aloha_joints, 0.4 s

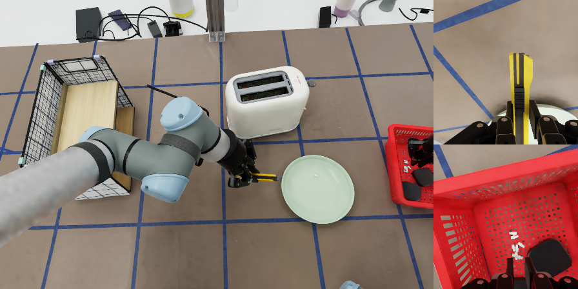R joints 54 -83 124 -133 -90 -16, 445 -530 62, 0 0 -100, -35 -94 0, 16. L joints -114 -110 -113 -45 58 -95, 415 -85 85, -16 -48 -87, 95 -31 0, 20. Camera 173 -23 799, 43 4 -90, -2 -100 -6
[-1.988, -1.914, -1.968, -0.783, 1.020, -1.656, 0.23, 0.935, -1.452, 2.169, -2.328, -1.562, -0.278, 0.18]

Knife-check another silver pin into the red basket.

[-1.988, -1.914, -1.968, -0.783, 1.020, -1.656, 0.00, 0.977, -1.602, 2.094, -2.100, -1.563, -0.372, 0.27]
